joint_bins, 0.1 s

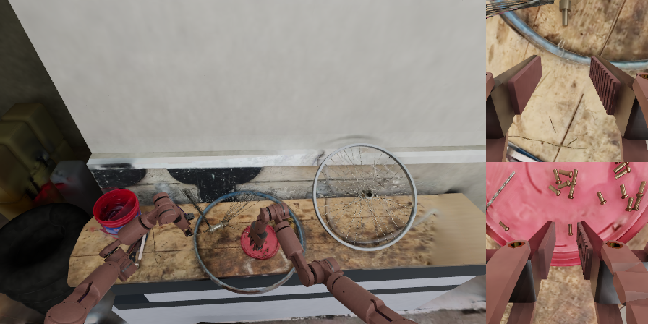R joints -31 110 102 -39 -10 87 78, 486 -68 33, 10 7 -99, -82 -56 -13, 20. L joints -137 -81 124 -95 -38 105 4, 508 235 129, 20 -16 -97, -88 -46 -11, 45. Camera -91 -6 1190, 70 1 -71, 4 -100 3

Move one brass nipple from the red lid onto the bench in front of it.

128 128 128 129 128 128 128 63 128 128 128 128 128 128 128 144
